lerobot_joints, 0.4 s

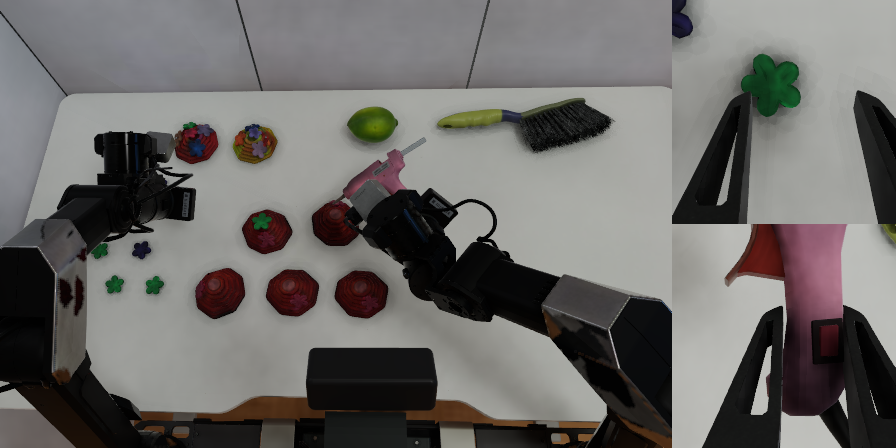R joints 51 106 -71 9 -36 -16, 348 -63 133, 81 7 -58, 48 -66 59, 24. L joints -1 105 -66 18 -4 6, 397 312 57, 50 -7 -86, -14 -99 -1, 42. Camera -13 -1 846, 42 6 -91, 2 -100 -5
{"right_j1.pos": 51.1, "right_j2.pos": 105.6, "right_j3.pos": -71.0, "right_j4.pos": 9.2, "right_j5.pos": -36.0, "right_j6.pos": -16.1, "right_grip.pos": 25, "left_j1.pos": -0.7, "left_j2.pos": 105.1, "left_j3.pos": -66.2, "left_j4.pos": 17.8, "left_j5.pos": -3.7, "left_j6.pos": 5.6, "left_grip.pos": 43}

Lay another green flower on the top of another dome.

{"right_j1.pos": 51.1, "right_j2.pos": 105.6, "right_j3.pos": -71.0, "right_j4.pos": 9.2, "right_j5.pos": -36.0, "right_j6.pos": -16.1, "right_grip.pos": 0, "left_j1.pos": 1.1, "left_j2.pos": 106.4, "left_j3.pos": -65.6, "left_j4.pos": 16.3, "left_j5.pos": -4.1, "left_j6.pos": 6.4, "left_grip.pos": 45}
